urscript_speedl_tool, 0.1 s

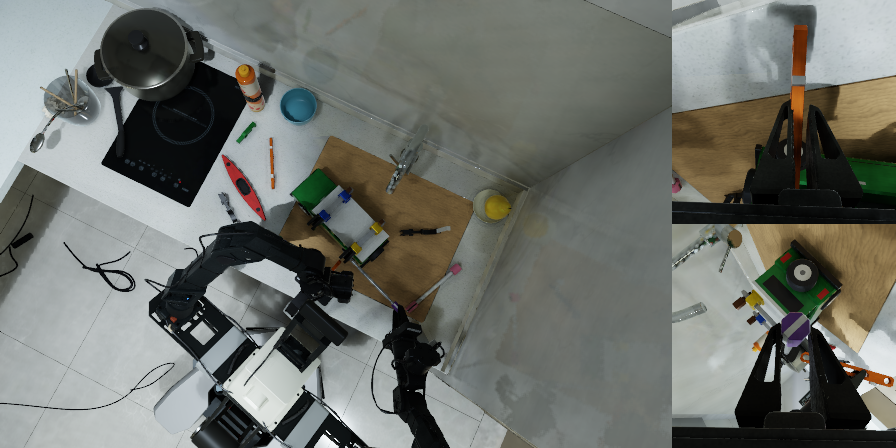R 170 1292 -23, -6 53 85, -50 72 -48, 17. L -40 1359 39, 5 100 -4, -74 6 67, 8. Camera 1458, 1 99 16, 100 -1 0

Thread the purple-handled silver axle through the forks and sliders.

speedl(in_tool([0.000, 0.000, 0.000, 0.00, 0.00, 0.00]), a=5) # right
rq_move(255) # right
speedl(in_tool([-0.022, -0.004, -0.001, 0.00, 0.00, 0.00]), a=5) # left
rq_move(255) # left
